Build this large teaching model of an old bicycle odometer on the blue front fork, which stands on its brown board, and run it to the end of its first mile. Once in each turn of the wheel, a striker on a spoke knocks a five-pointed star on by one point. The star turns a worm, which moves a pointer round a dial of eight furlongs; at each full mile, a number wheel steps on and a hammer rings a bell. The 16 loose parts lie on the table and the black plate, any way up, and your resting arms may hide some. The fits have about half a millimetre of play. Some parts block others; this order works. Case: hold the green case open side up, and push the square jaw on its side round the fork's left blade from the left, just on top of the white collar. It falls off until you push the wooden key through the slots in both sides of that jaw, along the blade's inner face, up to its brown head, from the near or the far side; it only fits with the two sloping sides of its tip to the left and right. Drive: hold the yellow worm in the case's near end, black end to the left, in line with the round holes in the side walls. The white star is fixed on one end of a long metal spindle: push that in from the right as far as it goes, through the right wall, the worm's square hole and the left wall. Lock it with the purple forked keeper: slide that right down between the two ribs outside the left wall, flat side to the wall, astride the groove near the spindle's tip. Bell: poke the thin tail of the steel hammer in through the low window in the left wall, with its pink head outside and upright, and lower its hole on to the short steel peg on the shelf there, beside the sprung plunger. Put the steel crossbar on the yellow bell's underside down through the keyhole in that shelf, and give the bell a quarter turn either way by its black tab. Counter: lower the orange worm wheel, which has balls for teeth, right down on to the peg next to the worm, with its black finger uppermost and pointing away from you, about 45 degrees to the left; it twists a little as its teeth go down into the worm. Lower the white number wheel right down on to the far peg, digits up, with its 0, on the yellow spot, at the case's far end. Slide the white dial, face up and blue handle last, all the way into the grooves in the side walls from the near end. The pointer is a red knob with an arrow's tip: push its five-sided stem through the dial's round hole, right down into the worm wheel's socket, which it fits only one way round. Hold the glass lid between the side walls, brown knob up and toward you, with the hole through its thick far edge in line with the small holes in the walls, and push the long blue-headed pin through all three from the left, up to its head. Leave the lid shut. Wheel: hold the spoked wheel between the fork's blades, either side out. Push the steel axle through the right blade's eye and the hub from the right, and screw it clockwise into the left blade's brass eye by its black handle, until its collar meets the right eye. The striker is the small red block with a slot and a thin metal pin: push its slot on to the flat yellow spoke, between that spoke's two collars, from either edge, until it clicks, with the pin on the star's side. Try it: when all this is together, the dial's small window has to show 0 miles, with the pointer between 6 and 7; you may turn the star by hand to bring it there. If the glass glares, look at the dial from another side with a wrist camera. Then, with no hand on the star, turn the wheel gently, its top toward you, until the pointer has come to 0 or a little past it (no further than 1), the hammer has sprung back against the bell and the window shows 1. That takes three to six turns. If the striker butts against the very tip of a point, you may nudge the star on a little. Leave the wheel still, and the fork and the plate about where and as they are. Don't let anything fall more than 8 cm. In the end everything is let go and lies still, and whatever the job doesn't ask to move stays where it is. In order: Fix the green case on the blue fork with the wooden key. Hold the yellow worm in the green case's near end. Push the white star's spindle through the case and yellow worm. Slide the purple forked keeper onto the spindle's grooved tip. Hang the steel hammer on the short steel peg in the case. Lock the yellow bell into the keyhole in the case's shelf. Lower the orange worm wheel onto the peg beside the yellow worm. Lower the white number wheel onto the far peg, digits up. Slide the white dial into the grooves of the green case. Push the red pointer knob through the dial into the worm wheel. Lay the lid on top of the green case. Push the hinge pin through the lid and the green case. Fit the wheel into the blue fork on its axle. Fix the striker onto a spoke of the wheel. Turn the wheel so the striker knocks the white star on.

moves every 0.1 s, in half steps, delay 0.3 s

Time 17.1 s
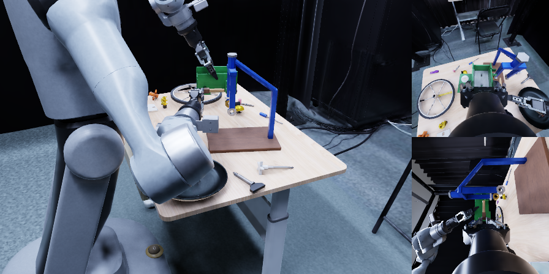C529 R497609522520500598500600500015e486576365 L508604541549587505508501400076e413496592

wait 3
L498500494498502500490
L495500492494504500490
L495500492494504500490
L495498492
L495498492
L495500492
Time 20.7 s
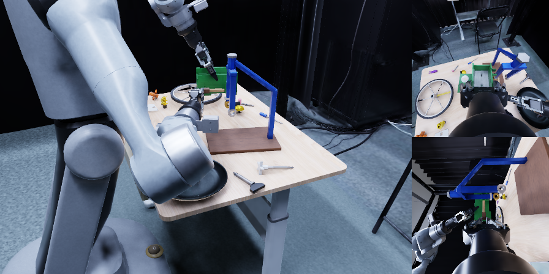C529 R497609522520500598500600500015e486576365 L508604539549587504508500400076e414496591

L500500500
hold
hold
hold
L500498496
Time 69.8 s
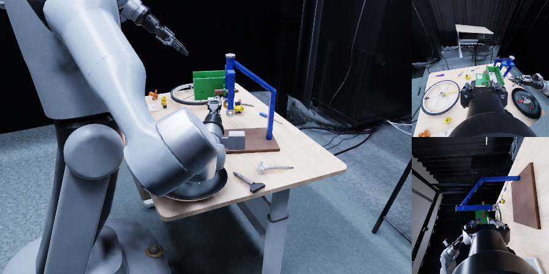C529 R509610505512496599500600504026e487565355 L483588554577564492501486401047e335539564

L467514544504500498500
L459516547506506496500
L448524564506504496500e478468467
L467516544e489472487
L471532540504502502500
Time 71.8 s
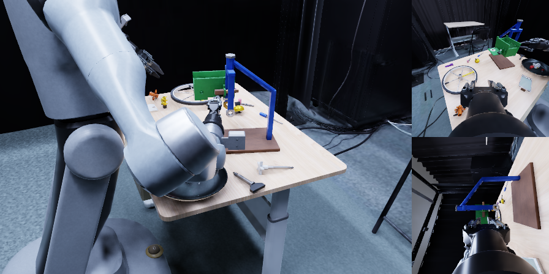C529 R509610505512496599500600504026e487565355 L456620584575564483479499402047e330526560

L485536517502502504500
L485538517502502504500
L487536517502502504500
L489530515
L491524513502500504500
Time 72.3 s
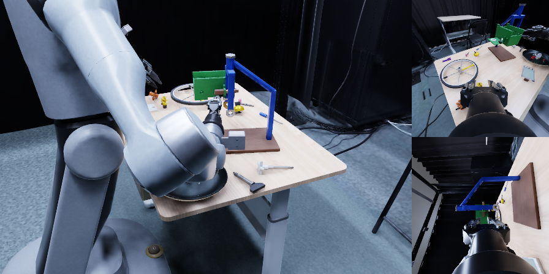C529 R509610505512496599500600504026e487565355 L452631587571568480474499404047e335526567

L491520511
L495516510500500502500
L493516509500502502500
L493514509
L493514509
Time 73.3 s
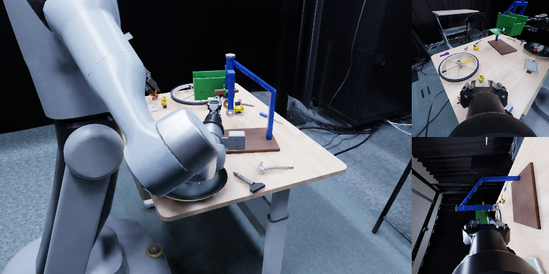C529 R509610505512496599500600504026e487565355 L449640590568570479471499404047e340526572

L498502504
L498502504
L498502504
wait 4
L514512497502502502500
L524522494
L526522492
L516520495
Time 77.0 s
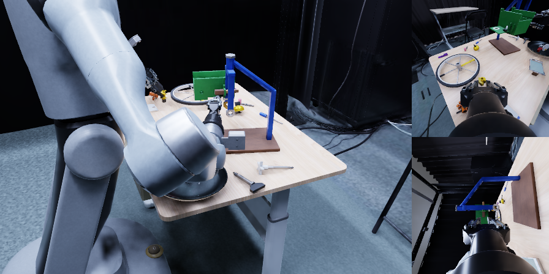C529 R509610505512496599500600504026e487565355 L456641589566572480468503405027e346526577

L511502483524526502490
L511504481526528502490
L511502481526528502490
L509504481526526502490
L509504483526526502490
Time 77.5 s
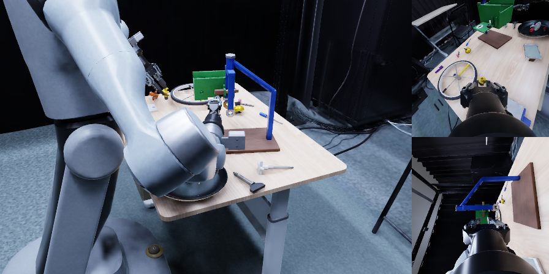C529 R509610505512496599500600504026e487565355 L459638586560578483446524419027e345525576

L509504479524526504490
L511502481526526502490
L511502481526528502490
L509504481524526502490
L511502483526526502490
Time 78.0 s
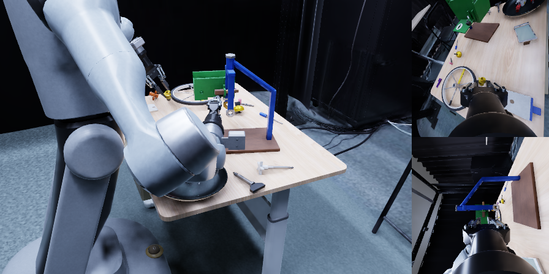C529 R509610505512496599500600504026e487565355 L461640584555583490428540443027e348524579

L509504481526526504490
L511502479526526502490
L511502481526528502490
L509504479524528502490
L509504481524526502490
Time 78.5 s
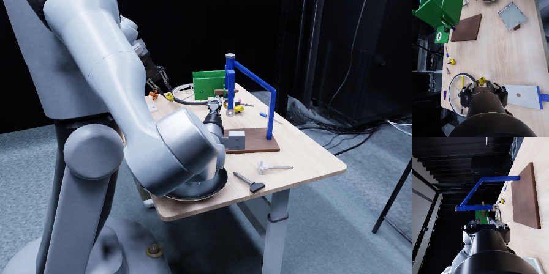C529 R509610505512496599500600504026e487565355 L464641581551586498417549473027e353522582

L507504482526526502490
L507506480526526504490
L505506480524526504490
L507504480524526502490
L505506482526526504490
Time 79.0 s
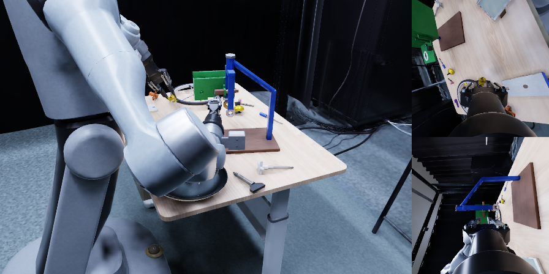C529 R509610505512496599500600504026e487565355 L467641578550586508414550508027e358521585

L507506480526526504490
L507506480524526502490
L505506480524526504490
L505506482526526504490
L507506482526526502490
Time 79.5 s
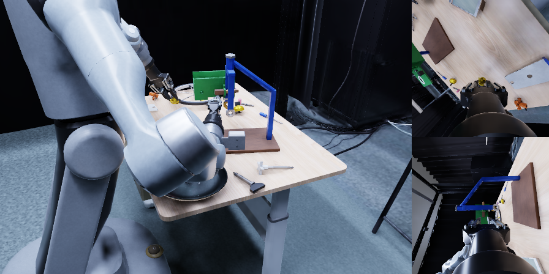C529 R509610505512496599500600504026e487565355 L469642575551584517418541540027e367521589

L505508482524526504490
L505506482524526504490
L507504484526526502490
L505506482526526502490
L505506482524526502490
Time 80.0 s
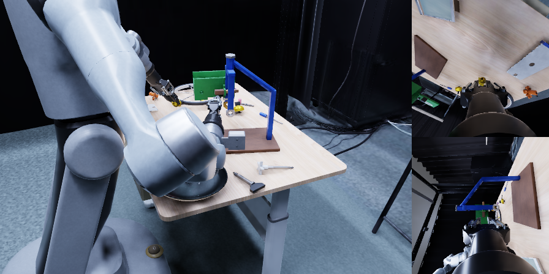C529 R509610505512496599500600504026e487565355 L472644572554580525431525567027e377522593

L501504486512514503490
L501504490512512503490e538500505
L505504488520520503490e551502507
L505502490516516501490
L501504492516514501490
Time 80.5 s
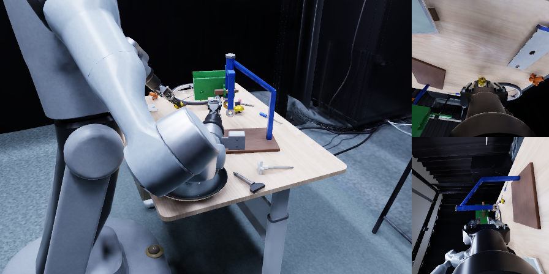C529 R509610505512496599500600504026e487565355 L473645569558576530445509583027e388524595

L503506492520520503490
L503506490516516503490
L500504498506506502490
L498502498
hold
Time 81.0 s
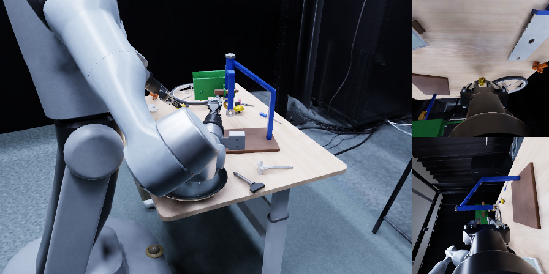C529 R509610505512496599500600504026e487565355 L475645566562571533460493591027e397525596

hold
hold
L498508500
L498516498
L498518498
L500514500
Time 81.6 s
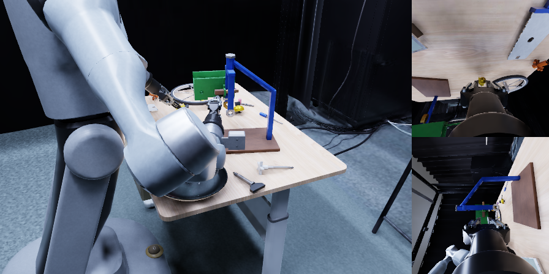C529 R509610505512496599500600504026e487565355 L475645566562571532462492592027e399526596

L500512500
L500512500
L500512500
L500508500
hold
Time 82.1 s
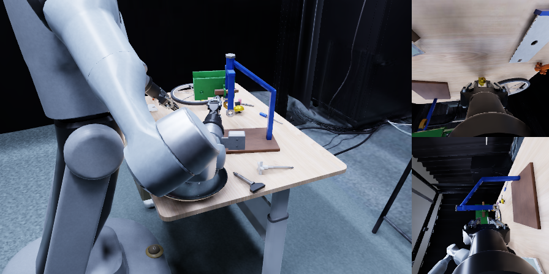C529 R509610505512496599500600504026e487565355 L475649566562571532462492592027e402528596

hold
hold
L500504500
L500508500
L500510502
L500512502
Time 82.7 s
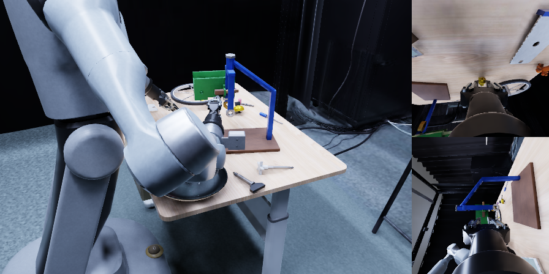C529 R509610505512496599500600504026e487565355 L475651566562571532462492592027e404529596

L500512500
L500510498
L500506498
L500500500
L500500500
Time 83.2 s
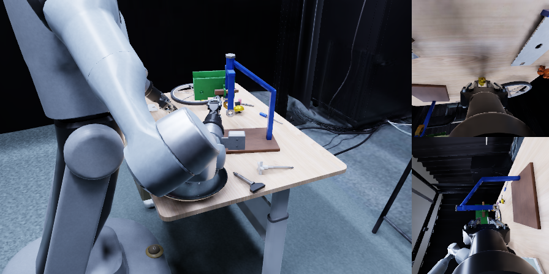C529 R509610505512496599500600504026e487565355 L475653566562571533461492592027e406530596

L498498500
L498498498
hold
hold
L500500498500500498520
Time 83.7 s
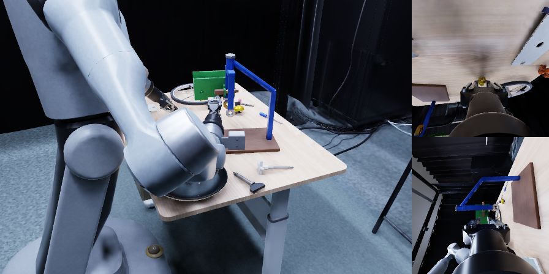C529 R509610505512496599500600504026e487565355 L475653566562571533462491592027e406530596

L500500498500500498520
L498502498500500500515
hold
hold
hold
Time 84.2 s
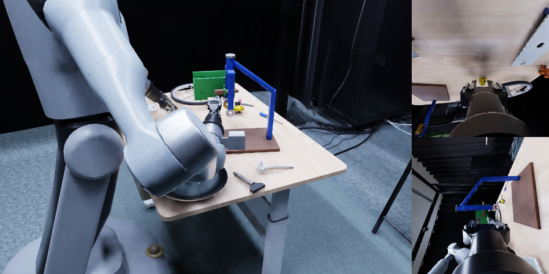C529 R509610505512496599500600504026e487564355 L475653566563571533461492592044e405530596

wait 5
R509510491486500497506 L481478491
R521520481472498494505 L463458480
R519508485480500495500 L469468480
R517506487480500495500 L489476487493498513488
R519518481470498494500 L500472494490498525488
R530516474467500490500 L518472495486500527491
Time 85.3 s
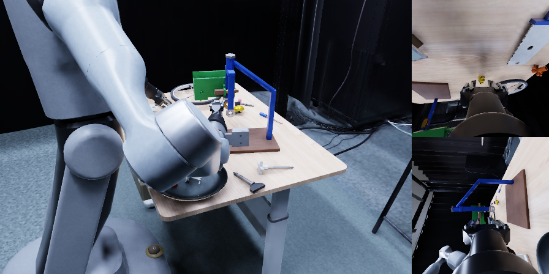C529 R511613502512508599503600492030e488560352 L471648564563570533461491592045e401527596

R528516476467500490500 L526482500484498529500
R526518476467500492500 L533484510486498527500
R527514478467498492500 L535484512488498527500
R527516478465498492500 L533486514488498529500
R529514478467500492500e504496502 L537486514488500529500
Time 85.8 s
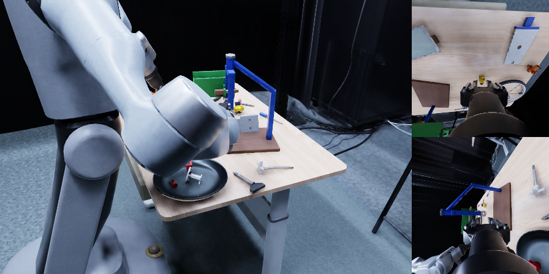C529 R517620496513536593508593463030e489552349 L471644563542587525462492592034e395519596

R526514476467500492500e504502504 L525490514495500514500
R526518476467498492500 L517494511
R525516480467498492500
R529516480467500492500
R527516482467498492500
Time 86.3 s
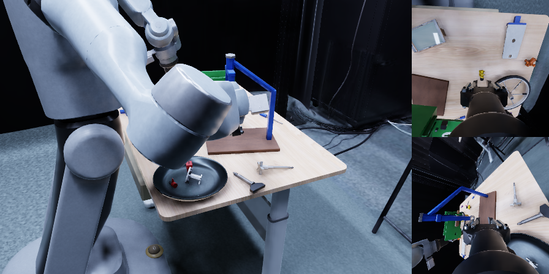C529 R524626489515563576514575435030e491549349 L477642566522596517462492592034e404513596

R527518478465498492500
R529520478465500492500
R529520478467500492500
R526522476467498492500e527524544
R528524476465500492500e525526548
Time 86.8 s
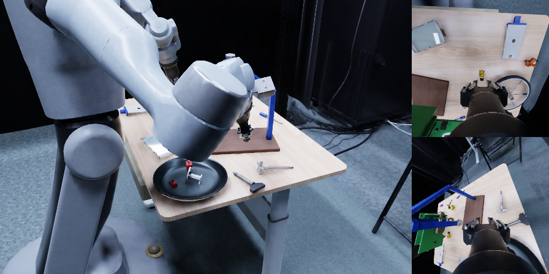C529 R530632482520583552519549415030e498551356 L477642566522596517462492592034e404513596

R519512489482500497500
R517510491484500497500
R523516478478502495500
R517514489480500495500
R513508491488500497500
